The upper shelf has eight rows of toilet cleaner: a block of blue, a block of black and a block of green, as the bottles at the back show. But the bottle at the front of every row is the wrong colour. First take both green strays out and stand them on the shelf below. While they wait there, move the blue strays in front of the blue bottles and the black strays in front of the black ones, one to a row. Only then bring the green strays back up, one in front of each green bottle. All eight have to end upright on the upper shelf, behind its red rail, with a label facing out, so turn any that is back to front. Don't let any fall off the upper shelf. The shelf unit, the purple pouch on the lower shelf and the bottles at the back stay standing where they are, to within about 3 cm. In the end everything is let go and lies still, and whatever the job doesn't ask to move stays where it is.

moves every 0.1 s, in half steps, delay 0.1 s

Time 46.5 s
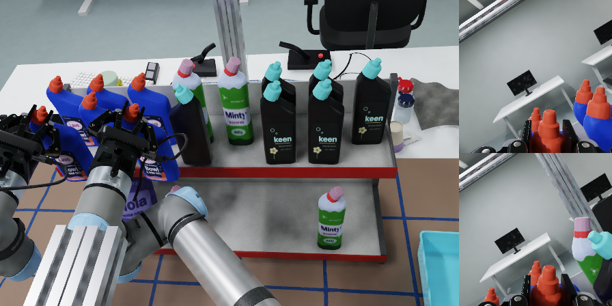C548 R430650423512500599585552489032 L380650428511500599585552490031

R480518628 L472518633
R498532613 L490532617
R501544579 L500546583
R503554550 L501554552
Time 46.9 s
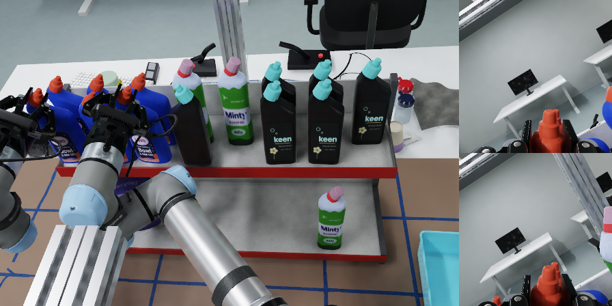C548 R425651438513500599585552489032 L375651443511500599585552490031

R502550528 L500550530
R502544514 L500546516
R501534508500500500523 L499536508500500500523
R501524504500500498523 L499528504498500500523
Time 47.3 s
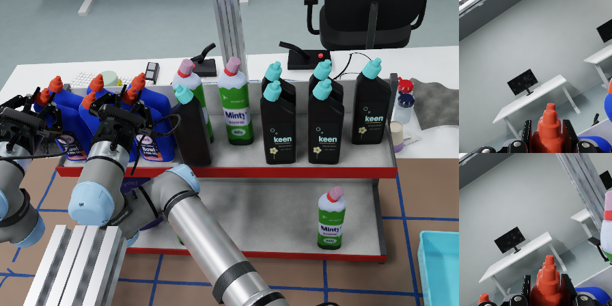C548 R425657442512500599585552489032 L375656448511500599585552491031

R499516504500500498523 L501518504498500500523
R499510504500500498523 L500514502498500500523
R499508504500500500517 L500512502498500500520
R499508504 L498512502
